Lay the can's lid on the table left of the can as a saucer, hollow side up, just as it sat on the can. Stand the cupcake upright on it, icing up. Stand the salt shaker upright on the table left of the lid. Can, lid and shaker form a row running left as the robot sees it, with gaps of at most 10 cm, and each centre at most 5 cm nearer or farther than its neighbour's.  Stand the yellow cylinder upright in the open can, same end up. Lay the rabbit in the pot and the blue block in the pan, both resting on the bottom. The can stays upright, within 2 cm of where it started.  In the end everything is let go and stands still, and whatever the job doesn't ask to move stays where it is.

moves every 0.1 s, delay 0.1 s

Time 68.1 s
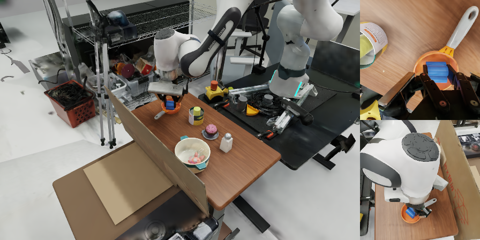C541 R489657455502599514402500518040e583521457

R502498501
R502498501
R502498501
R502498501
R502498501
R502498501500500500514
R502498501500500500507
R502498501500500500507
R502498501
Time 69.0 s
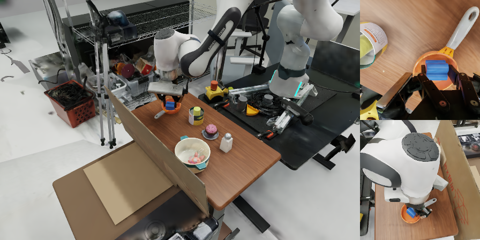C541 R489657455502599514402500518047e583521457

R502498501
R503499501
R503499500
R503500500
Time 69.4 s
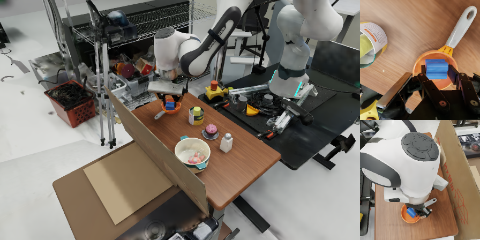C541 R489656455502599513402500518047e583521458

hold
hold
hold
hold
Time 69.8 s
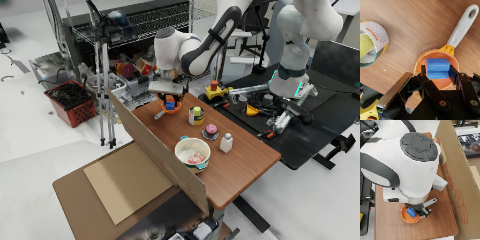C541 R490656455502599513402500518047e583520458

R499485497
R499471496
R499448496498500500500
R501430497495500500500
R503419499492501500500
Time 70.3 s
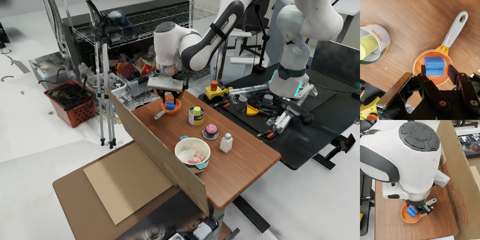C541 R489649453501599512402498518047e586517459

R505415501490500500500
R508427503491500499500
R509440504493498499500
R509464504496498498500
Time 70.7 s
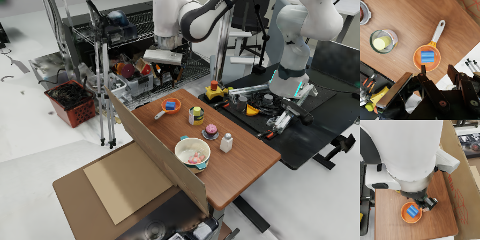C541 R487627452499600503402498520047e594508467

R507484504499497498500
R505497505501497498500
R503503505502497498500
R501503504501498498500
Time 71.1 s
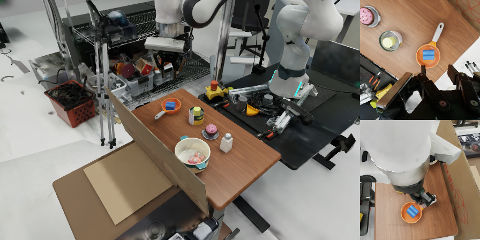C541 R489618452498600499402499521047e598504472

R500501503501498498500
R499500503
R498500503
R497499502
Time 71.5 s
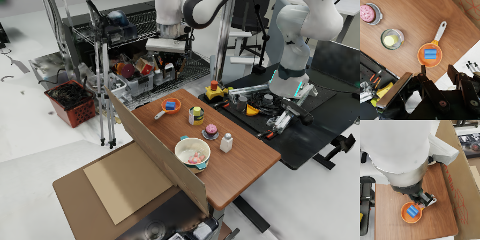C541 R490619453500600500402500519047e598504472

R496499501
R496499500
R496500499
R497501499
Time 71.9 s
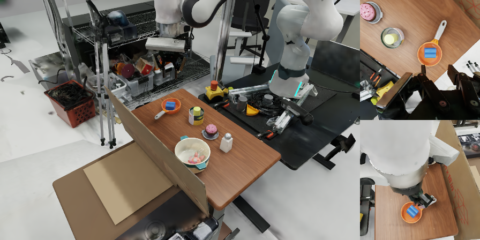C541 R490618453500600500402500519047e598504472

R498502499
R499502500
hold
hold
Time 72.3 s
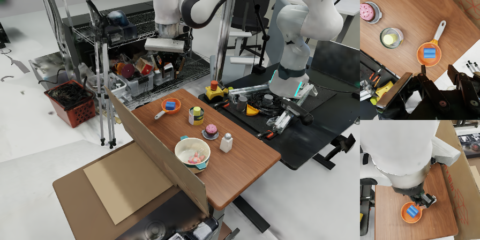C541 R489619453500600500402500519047e598505472

hold
hold
hold
hold
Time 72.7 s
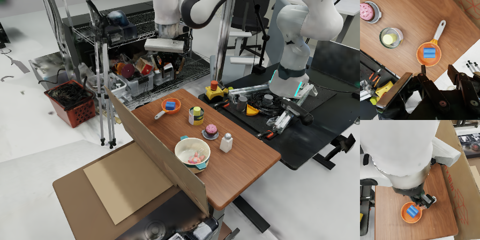C541 R489619453500600500402500519047e597505472

hold
hold
hold
hold
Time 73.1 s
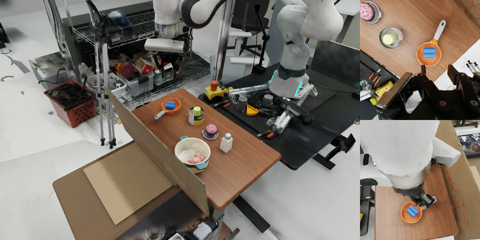C541 R489619453500600500402500519047e597505472

hold
hold
hold
hold
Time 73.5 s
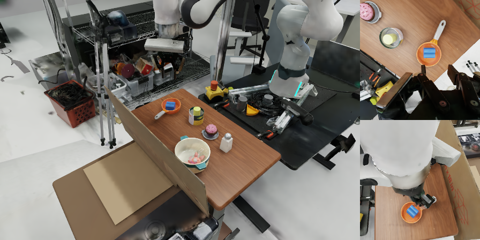C541 R489619453500600500402500519047e597505472

done
